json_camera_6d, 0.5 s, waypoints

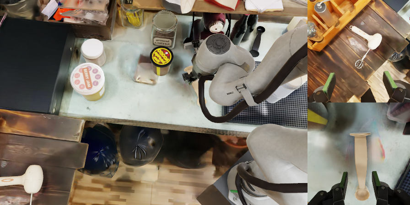R 173 -91 1139, -4 23 97, 96 -26 10, 50. L -380 306 626, -32 -4 95, 76 -60 24, 91. Camera 1100, 0 -37 -93
{"right": {"position": [0.173, -0.091, 1.139], "rotation": [-0.281, -0.937, 0.207, 0.959, -0.264, 0.105], "gripper": 0.050}, "left": {"position": [-0.380, 0.306, 0.626], "rotation": [-0.559, -0.799, -0.221, 0.763, -0.601, 0.239], "gripper": 0.091}}

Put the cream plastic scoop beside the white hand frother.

{"right": {"position": [0.172, -0.083, 1.186], "rotation": [-0.280, -0.937, 0.209, 0.959, -0.263, 0.108], "gripper": 0.050}, "left": {"position": [-0.380, 0.306, 0.626], "rotation": [-0.559, -0.799, -0.222, 0.763, -0.601, 0.239], "gripper": 0.091}}
